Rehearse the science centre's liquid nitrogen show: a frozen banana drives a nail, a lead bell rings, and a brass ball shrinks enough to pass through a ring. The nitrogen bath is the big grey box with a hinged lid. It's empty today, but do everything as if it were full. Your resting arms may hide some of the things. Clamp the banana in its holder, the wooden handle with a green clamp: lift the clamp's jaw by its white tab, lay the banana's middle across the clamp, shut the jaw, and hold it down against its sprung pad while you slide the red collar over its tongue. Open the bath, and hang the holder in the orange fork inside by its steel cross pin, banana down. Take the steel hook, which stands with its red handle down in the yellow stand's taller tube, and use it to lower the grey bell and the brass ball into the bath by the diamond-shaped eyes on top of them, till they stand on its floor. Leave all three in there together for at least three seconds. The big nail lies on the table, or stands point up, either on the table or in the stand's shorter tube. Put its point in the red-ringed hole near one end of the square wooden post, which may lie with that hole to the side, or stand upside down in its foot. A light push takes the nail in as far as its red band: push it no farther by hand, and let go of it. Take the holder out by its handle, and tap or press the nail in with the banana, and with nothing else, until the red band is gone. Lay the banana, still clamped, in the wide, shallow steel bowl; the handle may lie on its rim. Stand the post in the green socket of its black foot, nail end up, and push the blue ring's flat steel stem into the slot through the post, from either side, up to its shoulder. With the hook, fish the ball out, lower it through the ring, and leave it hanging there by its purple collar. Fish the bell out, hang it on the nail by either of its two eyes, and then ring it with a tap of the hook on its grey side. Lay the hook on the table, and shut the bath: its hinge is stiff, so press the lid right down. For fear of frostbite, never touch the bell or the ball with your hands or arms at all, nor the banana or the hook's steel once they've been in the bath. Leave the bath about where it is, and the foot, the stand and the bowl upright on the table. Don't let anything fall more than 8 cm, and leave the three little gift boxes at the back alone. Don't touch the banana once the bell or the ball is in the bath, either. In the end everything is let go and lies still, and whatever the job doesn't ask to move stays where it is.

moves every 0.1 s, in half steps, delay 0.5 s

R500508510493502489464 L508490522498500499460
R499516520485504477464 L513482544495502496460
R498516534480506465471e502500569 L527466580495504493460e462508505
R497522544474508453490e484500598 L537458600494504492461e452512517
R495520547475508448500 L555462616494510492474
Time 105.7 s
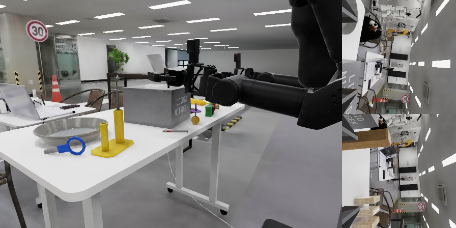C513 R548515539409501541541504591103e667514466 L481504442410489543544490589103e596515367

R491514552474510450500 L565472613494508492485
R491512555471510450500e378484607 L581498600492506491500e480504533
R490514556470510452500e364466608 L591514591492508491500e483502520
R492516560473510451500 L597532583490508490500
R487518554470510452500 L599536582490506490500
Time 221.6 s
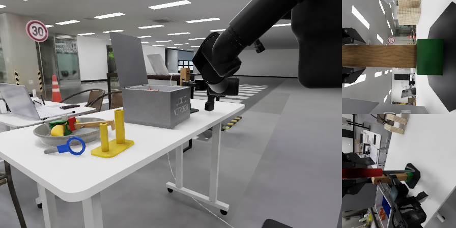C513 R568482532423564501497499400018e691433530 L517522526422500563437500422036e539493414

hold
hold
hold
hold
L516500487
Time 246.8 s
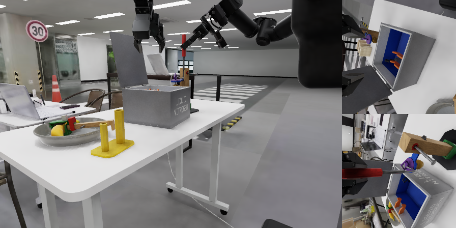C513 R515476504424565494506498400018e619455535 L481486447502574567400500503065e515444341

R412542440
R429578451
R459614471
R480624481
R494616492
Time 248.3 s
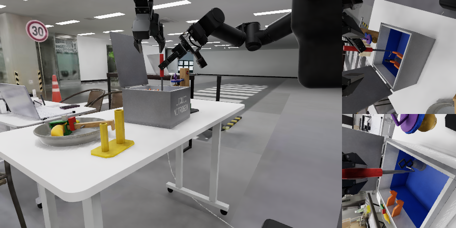C513 R488502487424564495506499400018e602466522 L481486447502574567400500503065e515444341

R474494512
R466490513
R464486515
R471476513
R481470510
R493458502
R504450498
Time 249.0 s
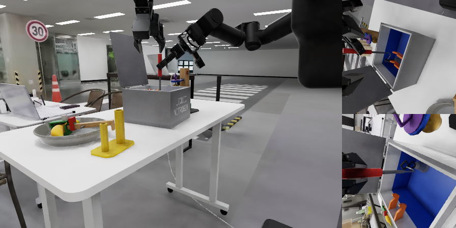C513 R484501489423564495505499400018e600464521 L481486447502574567400500503065e515444341

R516432493e503464515
R528418492502502501490e508460519
R542406490503504503490
R552402481500504503490
R560400477500504503490
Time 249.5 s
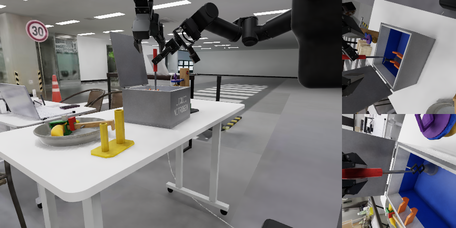C513 R480493490423564495505499400018e597459520 L481486447502574567400500503065e515444341

R569400476502504501490
R575400479502504501490
R578404484500506503490
R583414496500508503490
R587424507503508503490
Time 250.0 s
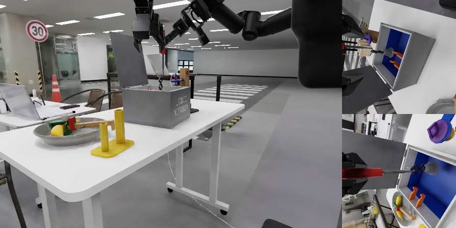C513 R492472486423564498501499400018e600452524 L481486447502574567400500503065e515444341

R588468526503512503490
R587510539500516503490
R579540555500518500490
R571544564500520500490
R557542566500520500490
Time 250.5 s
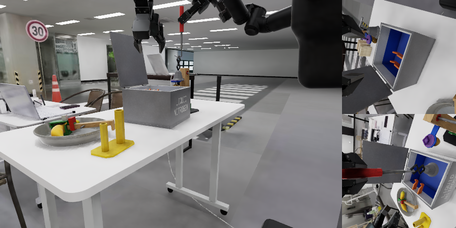C513 R516450484423564504494499400018e610448532 L481486447502574567400500503065e515444341

R547542562501518498490
R532536550500514497490
R521532538498510499490e548506508
R511518525e533498507
R510506516
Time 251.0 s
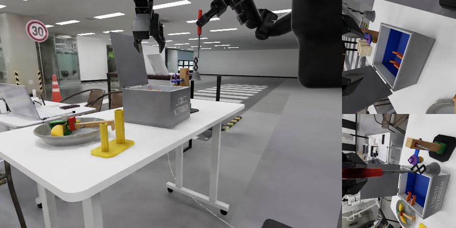C513 R533458498425564517478499403018e626451539 L481486447502574567400500503065e515444341

R505500507
hold
hold
hold
hold
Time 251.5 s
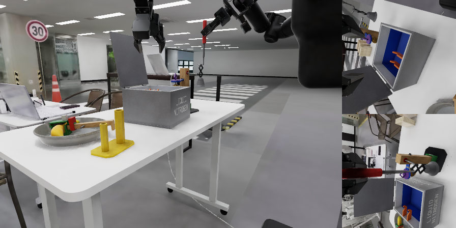C513 R537463506426564521472499404018e636454541 L481486447502574567400500503065e515444341

hold
hold
hold
hold
hold
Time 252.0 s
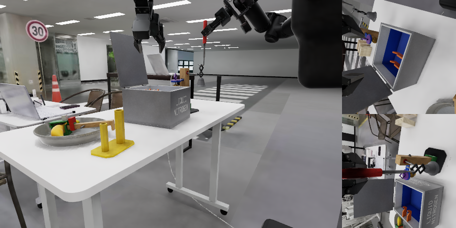C513 R538463506426564521472499404018e637453541 L481486447502574567400500503065e515444341

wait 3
R496500502
R493500505
R487500510
R485500511502498501490
R481498513
R482498516
R479498516
R478498518
R482504516
